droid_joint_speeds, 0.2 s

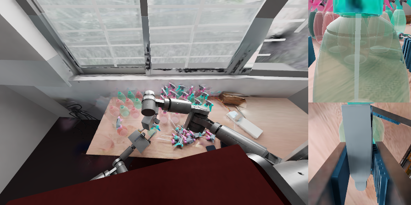R joints 159 -109 18 66 61 -104 23, 316 -47 179, 0 -1 -100, -82 57 0, 18. L joints -78 -91 147 -66 -1 -30 12, 315 -40 101, 57 -82 0, -82 -57 0, 74. Torso joints 194. Base. Head -11 51. Camera 60 -15 754, 61 -12 -78, -20 -98 0

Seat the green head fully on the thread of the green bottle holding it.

[0.15, 0.06, -0.24, 0.01, 0.26, 0.15, -1.73, 0.85, 0.00, 0.00, 0.00, 0.00, 0.00, 0.00, 0.00, 0.00, 0.000, 0.000, 0.000, 0.00, 0.00, 0.00]
